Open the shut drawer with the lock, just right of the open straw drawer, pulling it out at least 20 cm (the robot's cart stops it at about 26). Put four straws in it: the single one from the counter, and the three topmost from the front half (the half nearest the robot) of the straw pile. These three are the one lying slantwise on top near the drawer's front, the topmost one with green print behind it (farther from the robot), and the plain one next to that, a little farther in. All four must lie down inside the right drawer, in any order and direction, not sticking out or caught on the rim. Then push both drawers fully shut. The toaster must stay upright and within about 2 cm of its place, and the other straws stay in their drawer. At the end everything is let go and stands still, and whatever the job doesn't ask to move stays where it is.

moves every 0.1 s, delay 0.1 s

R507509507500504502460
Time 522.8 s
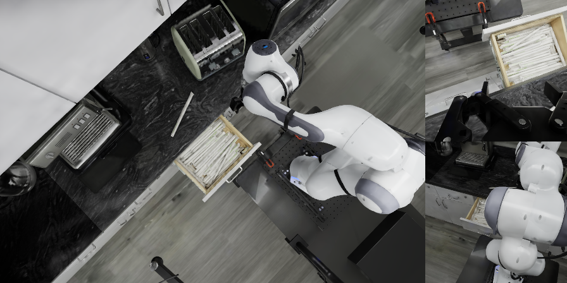C585 R534757307497596472412484456088e617664242

R513518514500509504460
R520527522500513506460
R524532525499516508460
R525533526499517509460
R525533525499517509470
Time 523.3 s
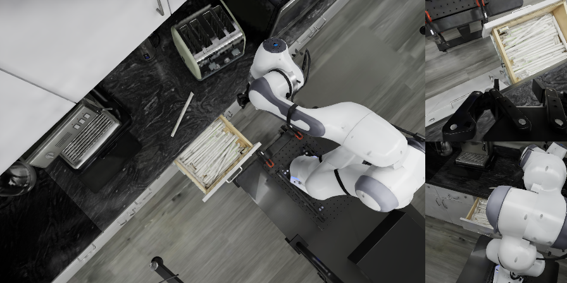C585 R540765313490596473408481466052e618664242

R525532525500516509479
R524532525500516509489
R516523518500512507500
R516524519500512507500
R516526521501513508500
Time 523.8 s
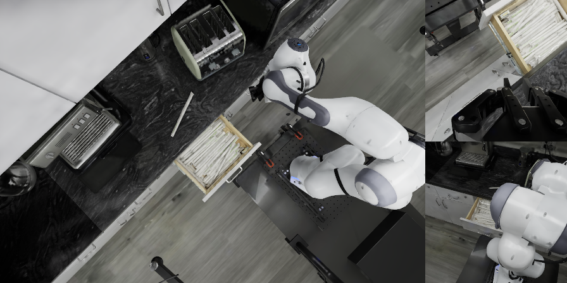C585 R549777321477594475405473486026e619664244

R520530526501514509500
R517524520500511507500
R519526522500511507500
R519527524501512507500
R521531527501514508500
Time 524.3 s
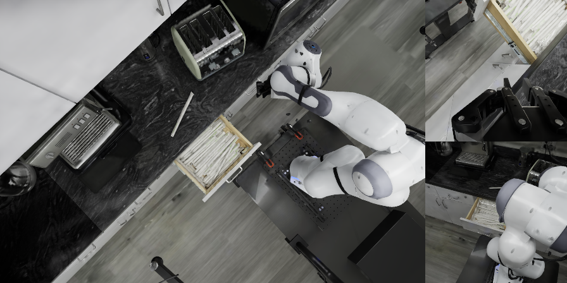C585 R555786328466592479406466501026e618664248

R518525521501511506500
R519526522500511505500
R519528524501512506500
R521531528501514507500
R519527523501511505500
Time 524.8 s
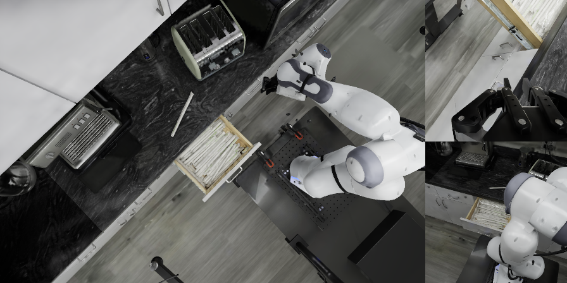C585 R562795336456589485410459516026e615665254

R519530524501512505500
R516533525501513505500
R516537529501515506500
R515542530501516507500
R513546532501517507500
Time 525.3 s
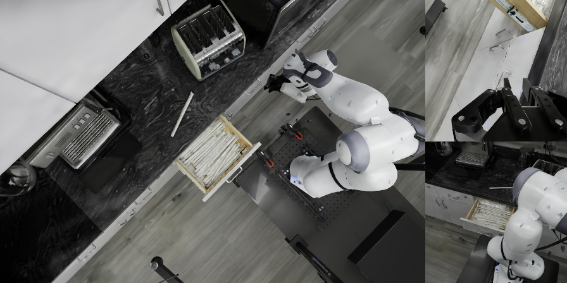C585 R568807342448585493418452532026e610668264

R511544531501516506500
R506544529501515505500
R501541526501514505500
R497537523501513505500
R496532519501511504500
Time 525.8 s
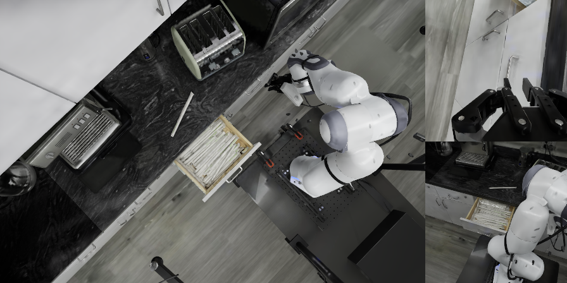C585 R571821349440580504431446548026e602674278

R495526517501509504500
R494520515502507504500
R494515513502505503500
R494512512502504503500
R495510511502504503500
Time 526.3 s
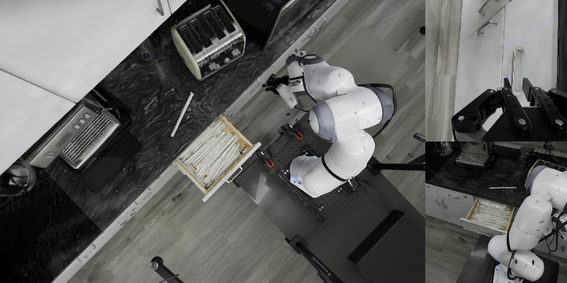C585 R569830352439579511438444555026e598679286

R495509511502504503500
R496509510502504503500
R496508509501503503500
R497505508501502503500
R497503508502501503500
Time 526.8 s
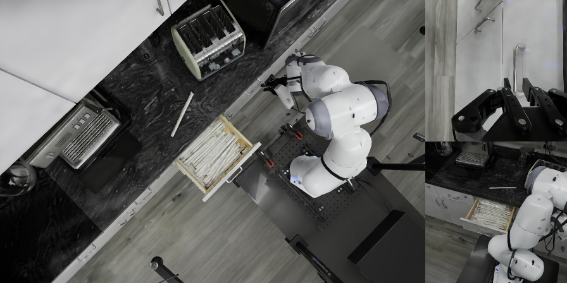C585 R568834353438578513441444558026e596681288

R498500508502501503500
R498499508502501502500
R498499507
R497499507
R498500505
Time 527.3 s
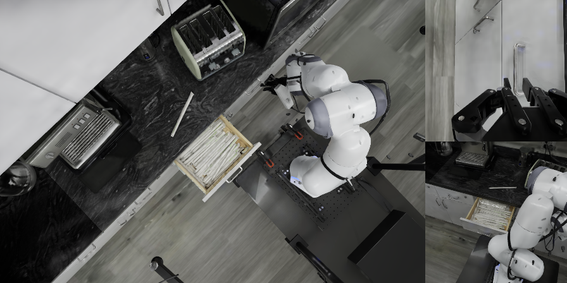C585 R568834354438577514442443558026e596682289

R499500503
hold
hold
hold
hold
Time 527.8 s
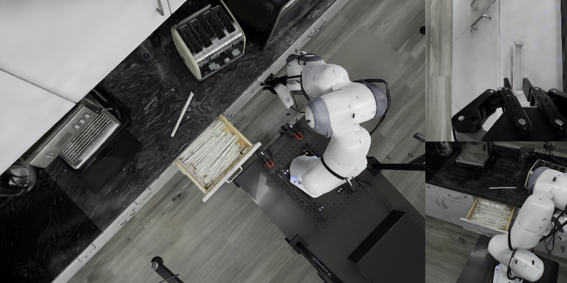C585 R567834355437576515443441558026e596683290

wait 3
R496505501
R491510502
R488514503
R487516503
R489516503
R493512503
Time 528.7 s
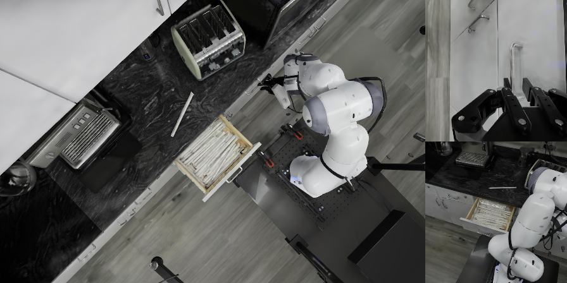C585 R564837355436576515444441558026e595685292

R494510503
R494509503
R493508502
R493509502
R494509501
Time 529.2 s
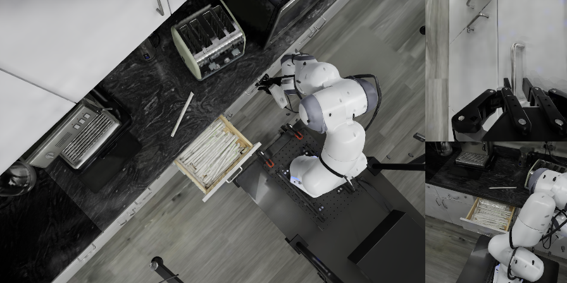C585 R562840356436575515444441558026e593687294

R496507501
R497505500
R499503500
R499502500
hold
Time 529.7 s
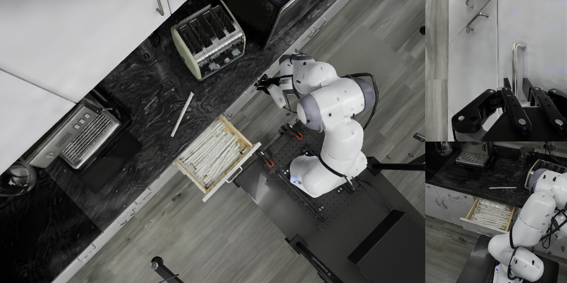C585 R560841357436575515444441558026e592689295

hold
hold
hold
R503501501
R504501501
R503501501
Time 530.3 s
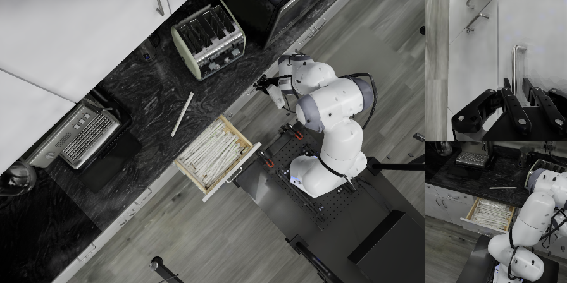C585 R560842356436576515443441557026e592689295

R502500501
hold
hold
hold
hold
R500500500500500500474
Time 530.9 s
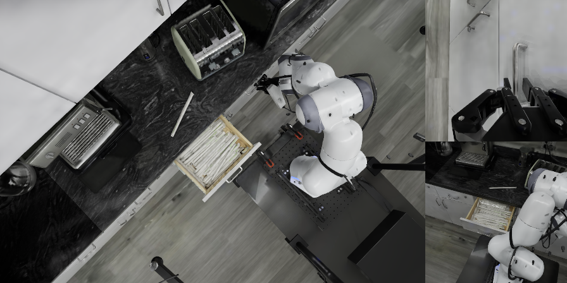C585 R560842357437576515443441557026e591689295

R500500500500500500474
R500500500500500500477
R500500500500500500486
R499499500500500501491
R499499500500500501491
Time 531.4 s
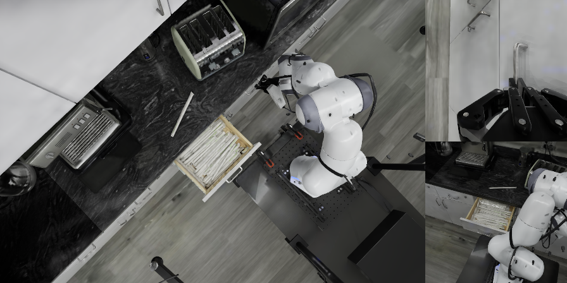C585 R560842357437576515443441557009e591688295

R499499500500500501491
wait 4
R508499492
R516499483
R527499473
R537499462
R539499460
R544499456
R546499454
R541499459
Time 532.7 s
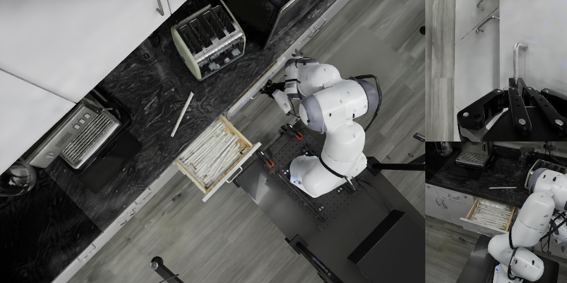C585 R568842349437576515443441557009e594686293

R542499457
R543499456
R539499461
R541499459
R543499457
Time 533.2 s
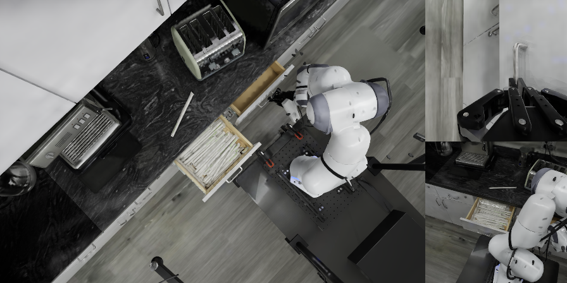C585 R579842338437576516443441557009e599683291

R540499460
R540499460
R537499463
R534499466
R531499469
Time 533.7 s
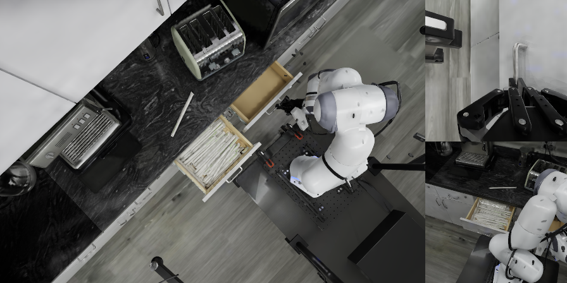C585 R589842328437576516444441558009e603681290

R524499476
R522499479
R519499481
R518499482
R518499482
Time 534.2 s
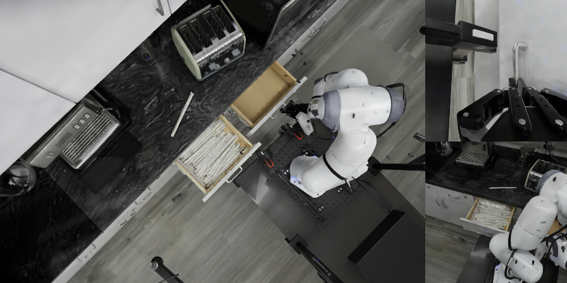C585 R594842323437576516444441558009e606681290

R519499482
R519499481
R519499481
R517499483
R514499486
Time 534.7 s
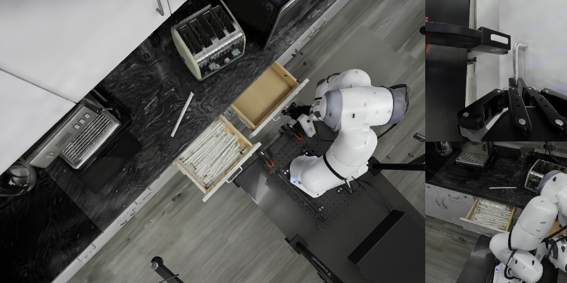C585 R597842320437576516443441558009e607680290

R512499488
R511499490
R510499490
R510499490
R510499491
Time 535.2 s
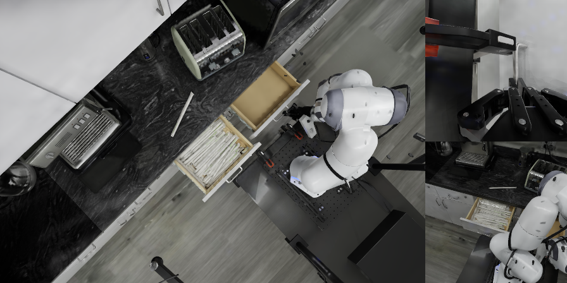C585 R598842319437576516443441558009e608680290

R508499492
R507499493
R507499494
R507499494
R507499494
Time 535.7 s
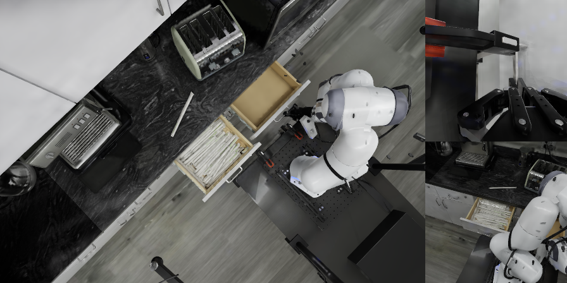C585 R598842318437576515443441558009e608680290

R506499494
R505499495
R504499496
R504499497
R504499497
R504499497
R503499497
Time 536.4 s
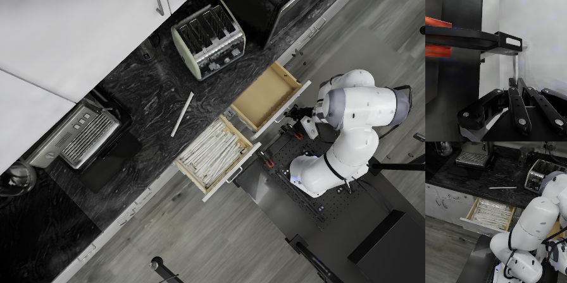C585 R599842317437576515443441558009e609680290

R503499497
R503499498
R503499498
R502499498
R502499498
R502499498
R502499498
R502499498
R502499498
R502499498
R502499499
R501499499
R501499499
R501499499
R501499499
R501499499
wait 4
R501499499500500500518
R501499499500500500518
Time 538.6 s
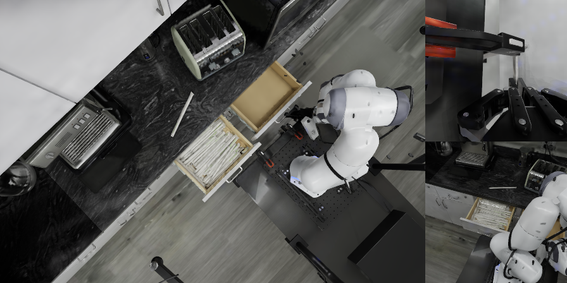C585 R600842317437576515443441558009e610680290

R501499499500500500518
R500500498500499500510
R500502495
R500502495
R500503495
